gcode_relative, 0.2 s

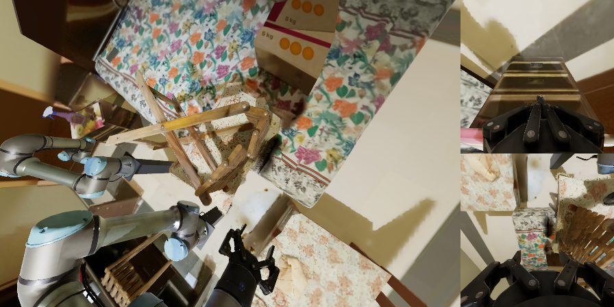R 372 -584 1004, 47 2 -88, 2 100 3, 87. L -140 1018 432, 36 50 -79, -81 58 0, 0. Camera 555 -513 1458, -6 28 -96, 54 -80 -27

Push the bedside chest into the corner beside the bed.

T1 G91 G1 X0.0 Y0.0 Z0.0 A0.0 B0.0 C0.0 S87.4
T2 G91 G1 X9.0 Y-6.8 Z-0.7 A0.2 B-0.2 C-0.6 S0.0
